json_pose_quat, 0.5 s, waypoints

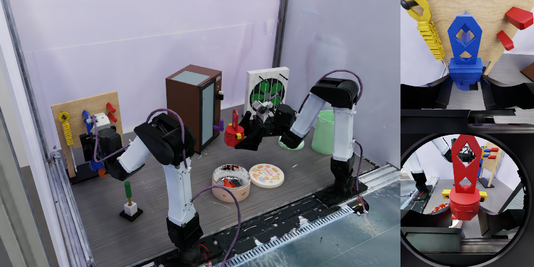R 273 -17 161, 15 98 11, 99 -16 4, 67. L 454 441 176, 100 6 -4, 6 -100 1, 64. Camera -624 606 853, 75 -40 -52, -47 -88 0
{"right": {"position": [0.273, -0.017, 0.161], "rotation": [0.472, -0.499, -0.444, -0.575], "gripper": 0.067}, "left": {"position": [0.454, 0.441, 0.176], "rotation": [0.017, -0.720, -0.024, -0.693], "gripper": 0.064}}

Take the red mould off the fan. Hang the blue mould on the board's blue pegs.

{"right": {"position": [0.274, -0.017, 0.161], "rotation": [0.472, -0.499, -0.443, -0.576], "gripper": 0.026}, "left": {"position": [0.468, 0.441, 0.178], "rotation": [0.017, -0.717, -0.017, -0.696], "gripper": 0.023}}
